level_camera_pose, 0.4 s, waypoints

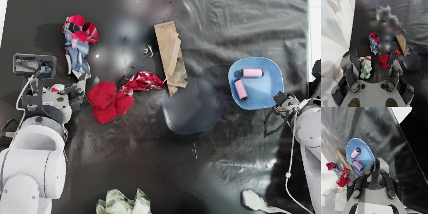R 272 1072 272, -15 83 54, 70 48 -53, 3. L -197 910 279, 4 55 84, 100 0 -4, 83. Camera 1129, 0 97 23, 100 0 0
R568768318485583554570548447003 L451728320504555584600500496083

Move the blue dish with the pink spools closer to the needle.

R564773301483583553571547448000 L451728320504555584600500495084
